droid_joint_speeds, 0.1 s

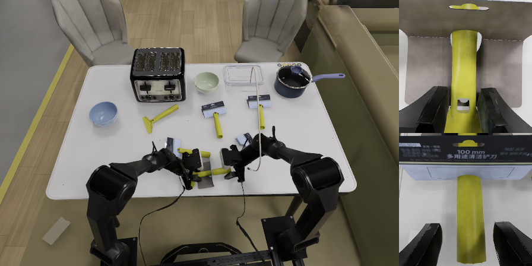R joints 11 104 -53 43 46 -110, 280 -110 38, -4 50 -87, 100 7 0, 44. L joints -35 110 -56 -58 33 103, 276 10 17, 2 -55 -83, -100 -6 1, 23. Camera -86 27 906, 54 -4 -84, -6 -100 0

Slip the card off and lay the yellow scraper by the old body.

[0.09, -0.39, 0.24, 0.02, -0.22, 0.68, 0.46, -0.04, 0.01, 0.04, 0.07, -0.09, -0.09, 1.00]
